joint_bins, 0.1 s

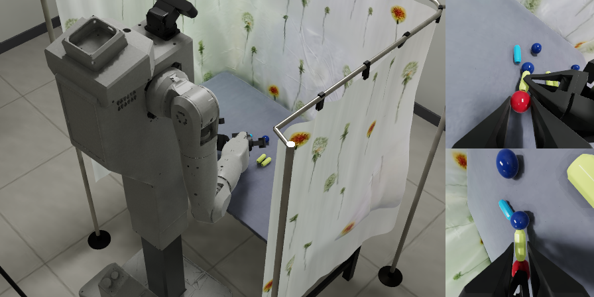R joints 5 -7 23 83 -87 -23 -32, 492 6 41, 47 47 -75, -50 -56 -67, 23. L joints -11 17 -31 -91 52 15 -18, 455 33 48, 68 -34 -65, 1 -88 48, 33. Torso joints -127. Base. Head 0 57. Camera -997 -1182 1989, 53 45 -72, 65 -76 0

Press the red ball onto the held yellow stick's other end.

128 128 128 128 128 128 128 72 128 128 128 128 128 128 128 51 128 128 128 128 128 128
